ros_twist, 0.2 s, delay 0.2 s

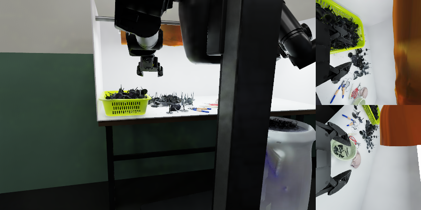R 269 -444 225, 76 31 -57, 38 -93 0, 92. L 283 195 196, 86 -29 -43, -33 -94 -3, 73. Camera -742 484 245, 93 -30 -19, -31 -95 0

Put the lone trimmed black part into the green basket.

right_twist: {linear: {x: 0.000, y: 0.000, z: 0.000}, angular: {x: 0.00, y: 0.00, z: 0.00}}
right_gripper: {position: 0.092}
left_twist: {linear: {x: -0.115, y: -0.051, z: -0.073}, angular: {x: 0.08, y: 0.17, z: -0.24}}
left_gripper: {position: 0.058}
